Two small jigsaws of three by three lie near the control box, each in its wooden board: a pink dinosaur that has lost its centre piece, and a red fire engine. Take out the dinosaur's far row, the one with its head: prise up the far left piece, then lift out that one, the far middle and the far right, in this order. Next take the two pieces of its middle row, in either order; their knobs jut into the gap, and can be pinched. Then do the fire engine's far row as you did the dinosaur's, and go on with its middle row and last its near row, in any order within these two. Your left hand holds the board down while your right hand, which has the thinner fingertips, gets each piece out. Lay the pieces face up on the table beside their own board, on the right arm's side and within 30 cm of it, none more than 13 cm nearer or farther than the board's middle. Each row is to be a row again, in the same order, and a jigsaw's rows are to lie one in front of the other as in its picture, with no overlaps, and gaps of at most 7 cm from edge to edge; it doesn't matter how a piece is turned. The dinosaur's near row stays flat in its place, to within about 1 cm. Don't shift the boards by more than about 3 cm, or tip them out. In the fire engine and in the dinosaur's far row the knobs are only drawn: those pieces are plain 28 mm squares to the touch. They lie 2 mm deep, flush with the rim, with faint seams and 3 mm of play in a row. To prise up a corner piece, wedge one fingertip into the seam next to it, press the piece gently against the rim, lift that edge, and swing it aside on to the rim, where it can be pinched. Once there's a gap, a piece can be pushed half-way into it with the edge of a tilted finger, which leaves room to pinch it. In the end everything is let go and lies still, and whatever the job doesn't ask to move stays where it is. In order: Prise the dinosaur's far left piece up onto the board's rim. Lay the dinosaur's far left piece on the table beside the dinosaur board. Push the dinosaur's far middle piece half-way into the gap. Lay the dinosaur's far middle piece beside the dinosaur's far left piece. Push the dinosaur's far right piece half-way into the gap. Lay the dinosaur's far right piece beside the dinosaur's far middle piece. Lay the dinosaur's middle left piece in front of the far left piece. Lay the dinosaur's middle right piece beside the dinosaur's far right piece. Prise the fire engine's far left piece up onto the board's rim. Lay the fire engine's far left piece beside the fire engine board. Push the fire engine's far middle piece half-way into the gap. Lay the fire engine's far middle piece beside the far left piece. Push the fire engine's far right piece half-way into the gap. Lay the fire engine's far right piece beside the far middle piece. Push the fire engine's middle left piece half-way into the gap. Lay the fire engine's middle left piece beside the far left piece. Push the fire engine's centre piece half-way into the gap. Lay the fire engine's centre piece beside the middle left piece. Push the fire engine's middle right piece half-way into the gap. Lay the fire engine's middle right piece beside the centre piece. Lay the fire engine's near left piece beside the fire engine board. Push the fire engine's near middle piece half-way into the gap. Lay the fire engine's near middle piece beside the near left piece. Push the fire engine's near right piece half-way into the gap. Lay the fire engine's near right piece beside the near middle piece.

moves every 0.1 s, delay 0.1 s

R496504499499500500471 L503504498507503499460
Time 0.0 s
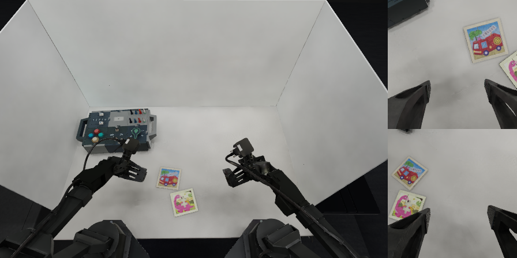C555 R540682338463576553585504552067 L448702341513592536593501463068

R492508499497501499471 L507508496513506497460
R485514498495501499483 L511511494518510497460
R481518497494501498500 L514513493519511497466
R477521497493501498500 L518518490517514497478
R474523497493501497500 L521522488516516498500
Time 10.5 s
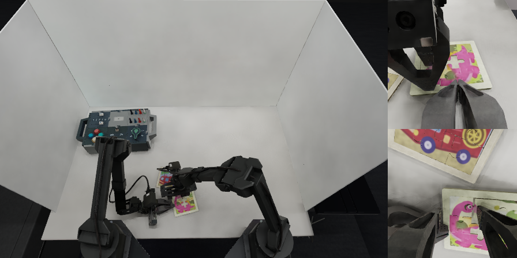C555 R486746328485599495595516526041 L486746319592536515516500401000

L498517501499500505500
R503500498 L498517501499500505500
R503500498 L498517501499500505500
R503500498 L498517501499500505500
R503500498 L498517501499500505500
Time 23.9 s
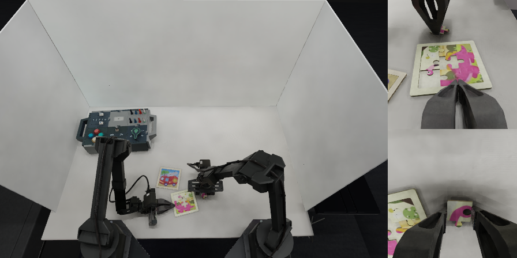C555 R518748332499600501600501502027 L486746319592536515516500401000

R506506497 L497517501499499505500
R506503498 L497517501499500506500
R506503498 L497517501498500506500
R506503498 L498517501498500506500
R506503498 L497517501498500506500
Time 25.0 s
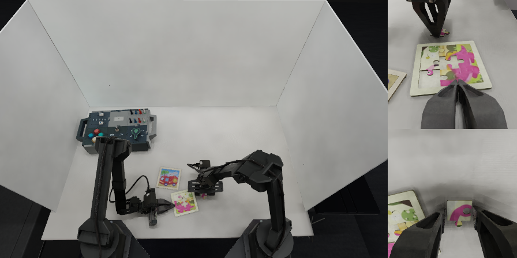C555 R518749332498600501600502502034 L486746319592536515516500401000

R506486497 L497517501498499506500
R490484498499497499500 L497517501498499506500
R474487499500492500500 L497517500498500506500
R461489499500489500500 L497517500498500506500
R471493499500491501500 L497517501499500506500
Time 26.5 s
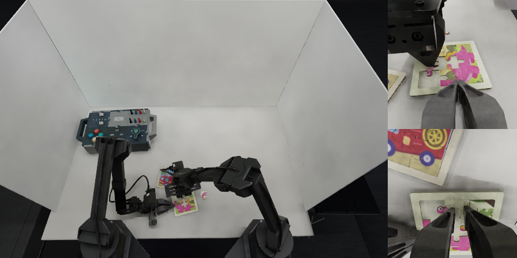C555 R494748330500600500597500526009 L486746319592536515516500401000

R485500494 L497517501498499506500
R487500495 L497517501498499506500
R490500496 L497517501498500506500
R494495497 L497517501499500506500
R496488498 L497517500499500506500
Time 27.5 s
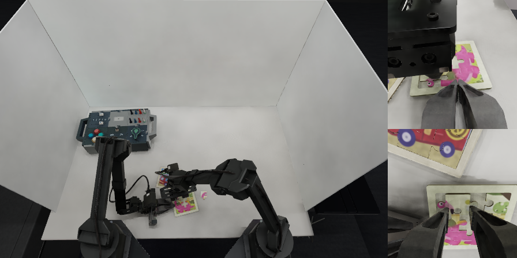C555 R491747327502600499596498527031 L486746319592536514516500401000

R497498507501501502505 L497517501499499505500
R497499506 L497517500499500506500
R498502505 L497517501499499505500
R499504504 L497517501498499506500
R499504504 L497517501498499506500
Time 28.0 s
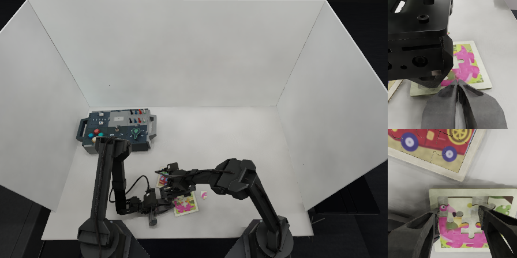C555 R490748328501600499597499526045 L486746319592536515516500401000

R499502504 L497517500498500506500
R499501504 L497517500498500506500
R499501504 L497517501499500506500
R499501504 L497517501498500506500
R499501504 L497517500498500506500
R499501504 L497517500498500506500
R499501504 L497517500498499506500
R500501504 L497517500498499506500
R500501504501500501475 L497517501499499505500
R500501504501500501475 L497517501499499505500
R498501503501500502485 L497516501498499505500
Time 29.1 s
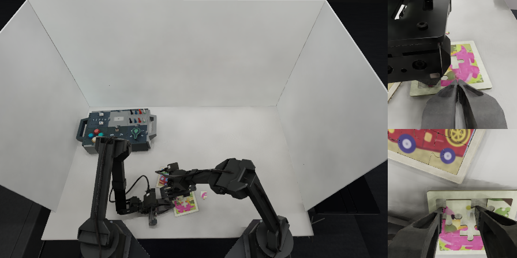C555 R490748329501600499597499526031 L486746319592536515516500401000

R499501501500500501494 L497517500498500506500
R499501501500500501494 L497517500498500506500
R500501501500500500494 L497517500498500506500
R498494502500500500504 L497517500498500506500
R496487504 L497517500498500506500
R502484504500501501500 L497517500498500506500
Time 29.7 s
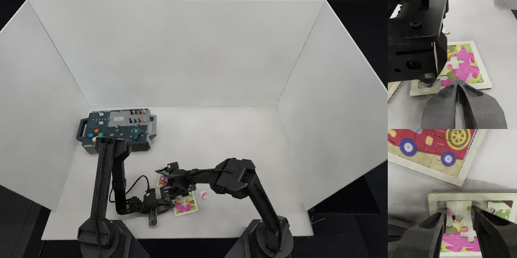C555 R490748329501600499597499526027 L486746319592536515516500401000

R509482504500502501500 L497517500498500506500
R522483504501504502500 L497517500498499506500
R536488503501506501500 L497517500498499506500
R527492503501505501500 L497517501498499506500
R529493503501505501500 L497517501498499506500
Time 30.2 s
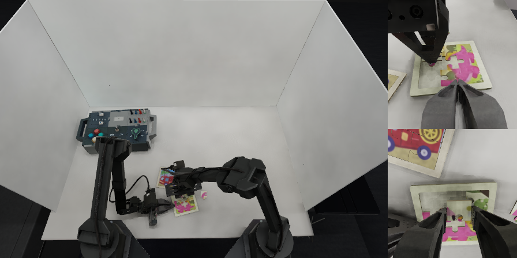C555 R497745330501600499598499522027 L486746319592536515516500401000

R535494502501505501500 L497517501498499506500
R534494503501506501500 L497517501498499506500
R537495503500506501500 L497517501498499506500
R540496502500506501500 L497517501498499506500
R536496501500506501500 L497517501498499506500
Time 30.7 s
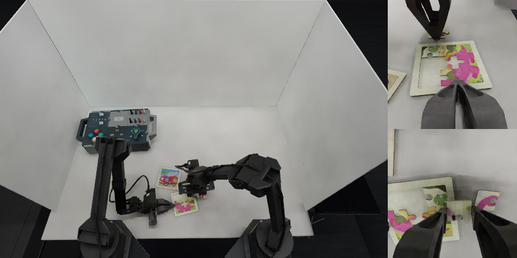C555 R511744330500600499599500514027 L486746319592536515516500401000

R537498501501506501500 L497517501498499506500
R537499500501506500500 L497517501498499506500
R535500500500505500500 L497517501498499506500
R524499500500503500500 L497517501498499506500
R519501499500503500500 L497517501498499506500
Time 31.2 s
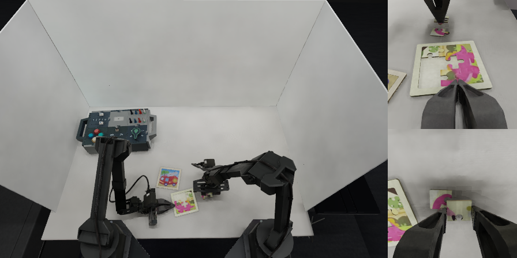C555 R525744332500600500600500505027 L486746319592536515516500401000

R517503499 L497517500498499505500
R518504499500502500500 L497517500498499505500
R517504499 L497517501499499506500
R513503498 L497517501499500506500
R509505497 L497517501499500506500
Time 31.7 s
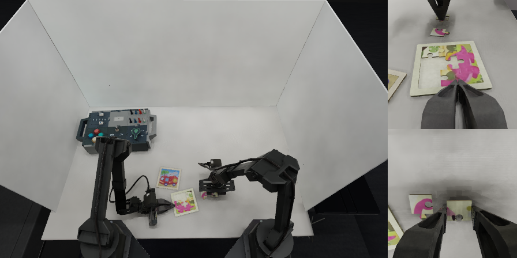C555 R530746332499600500600501502027 L486746319592536515516500401000

R506507497 L497517500498500506500
R506507496 L497517500498500506500
R506509495 L497517500498499506500
R506509496 L497517500498499506500
R506508496 L497517501498500506500
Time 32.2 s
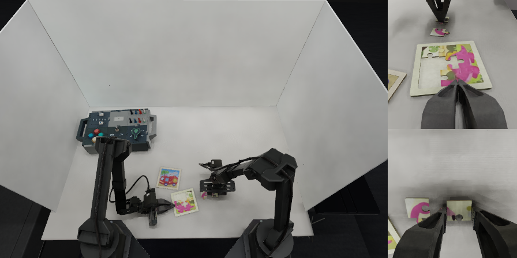C555 R531748332499600501600501502027 L486746319592536515516500401000

R506505496 L497517501498500506500
R506503497 L497517500499499506500
R506503497 L497517500498499505500
R506503497 L497517500498499505500
R506503497 L497517501498500506500
R505503496 L497517501499500506500
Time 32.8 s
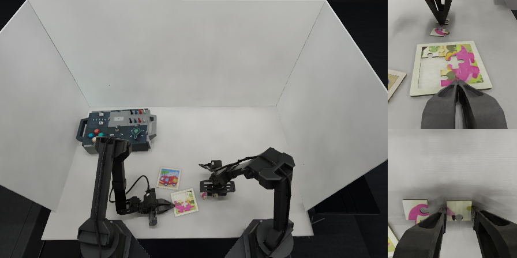C555 R531749332499600501600501502027 L486746319592536515516500401000

R505503496 L497517500499499506500
R505503497 L497517500498499506500
R505503497 L497517501498500506500
R506503496 L497517501498500506500
R506501496499501499514 L497517500498499506500
R505500497499501499512 L497517500498499505500
R506492497499501499507 L497517501499499505500
R505485497 L497517501498499506500
R492483499500498500500 L497517500498500506500
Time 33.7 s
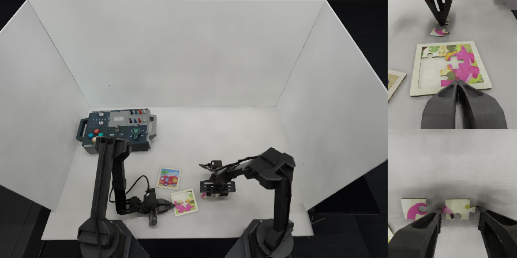C555 R532748332500600500600500502038 L486746319592536515516500401000

R480485500500495500500 L497517501499500506500
R466490502500493501500 L497517500499500506500
R457492505501491501500 L497517500498500506500
R463496504501493501500 L497517500498499506500
R463498503500492500472 L497517500498500506500
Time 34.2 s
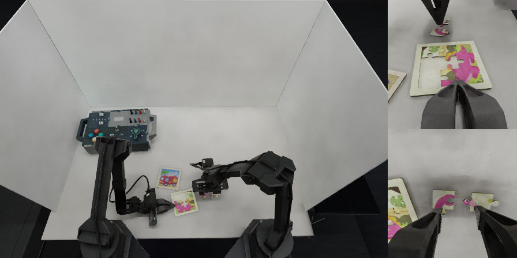C555 R522744332500600499599500511038 L486746319592536515516500401000

R461499504500492500472 L497517501499499506500
R463499504500492500484 L497517500499500506500
R466502503500493501500 L497517501498499506500
R469506503500494501500 L497517500498499506500
R475506503501495501500 L497517501499499506500
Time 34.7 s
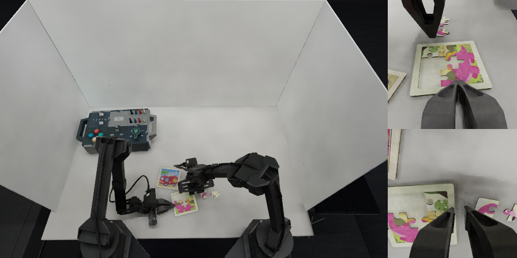C555 R507745333500600499598500521010 L486746319592536515516500401000

R481504502501496501500 L497517501499499506500
R488504502 L497517501498499505500
R492505502 L497517501499499505500
R491504500 L497517500498500506500
R488500498 L497517500498500506500
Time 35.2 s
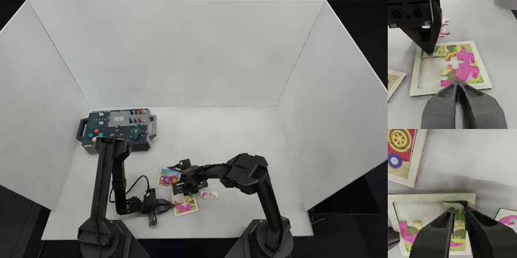C555 R502748333500600499597500525010 L486746319592536515516500401000

R485500496 L497517501498500506500
R483500495 L497517500498500506500
R486500494 L497517500498500506500
R488500494 L497517500499500506500
R492494496 L497517500498499506500
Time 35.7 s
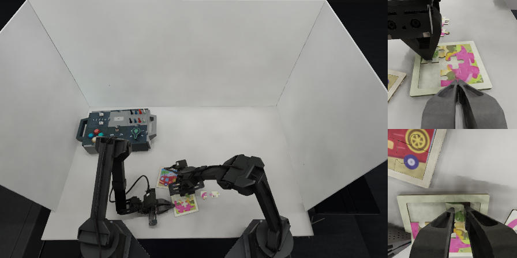C555 R498748332500600500597500525010 L486746319592536515516500401000

R494488496 L497517500498499506500
R495487498 L497517501498499506500
R494486500 L497517501498499506500
R494489505501500502536 L497517501499499506500
R495492508501500502536 L497517501499500506500
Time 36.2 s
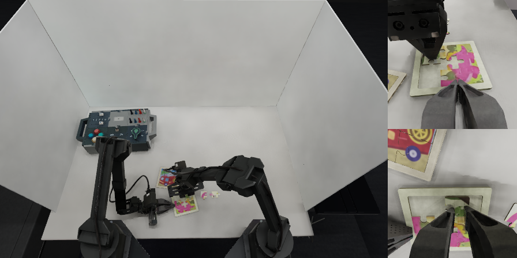C555 R498747330502600498597499526016 L486746319592536515516500401000

R495495508502500502523 L497517501498499505500
R495499507501500502505 L497517500498499506500
R495499506 L497517501498499506500
R496502505 L497517501499499505500
R497504505 L497517500498500506500
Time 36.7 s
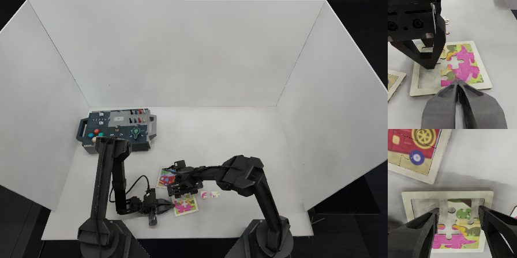C555 R497747331501600499597499526045 L486746319592536515516500401000

R497504503 L497516501498499506500
R497501504 L497517500498500506500
R497501504 L497517501498500506500
R497501504 L497517500498499506500
R497501504 L497517500498499506500
R497501504 L497517500499500506500
R497501504 L497517501499500505500
R497501504 L497517500498499505500
R498501503 L497517501498499506500
R498501503501500501475 L497517501499499506500
R497501504501500501475 L497517501499499506500
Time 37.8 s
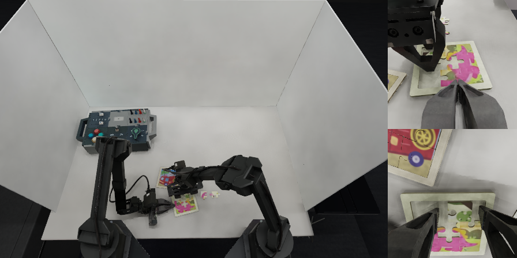C555 R497748331501600499597499526046 L486746319592536515516500401000

R496501503501500502484 L497517500498500506500
R496500501501499501494 L497517500498500506500
R496501501501499501494 L497517501498499506500
R496500500500500501494 L497517501499499506500
R493493502501500501504 L497517500499500506500
R492486503 L497517500498499506500
R500483502 L497517500498499506500
R507480503501501502500 L497517500498499506500
